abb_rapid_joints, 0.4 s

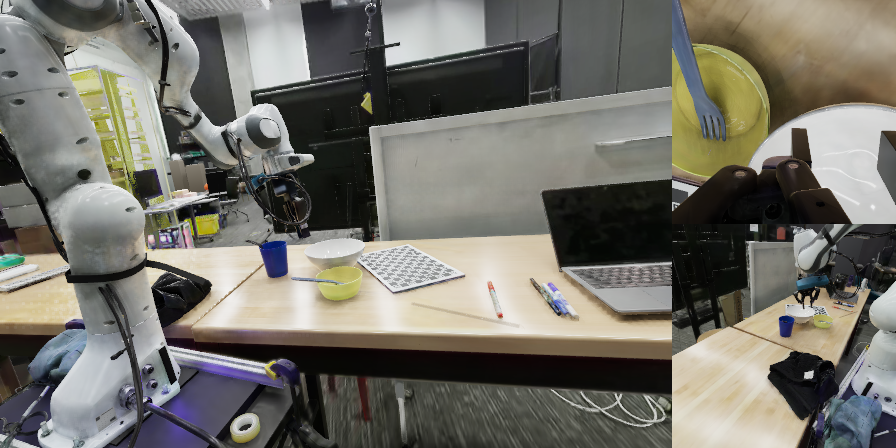R joints -24 -10 7 -145 -18 133 41, 411 -171 139, -8 -24 -97, 70 67 -22, 38. Camera -380 -594 367, 90 37 -23, 35 -93 -12
MoveAbsJ [-23.6,-10.4,7.0,-144.5,-18.3,132.8,40.9], vmax, fine, tool0;
g_MoveTo 38.1;

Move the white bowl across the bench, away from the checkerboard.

MoveAbsJ [-16.7,19.9,10.9,-105.8,-25.6,106.9,51.2], vmax, fine, tool0;
g_MoveTo 37.6;
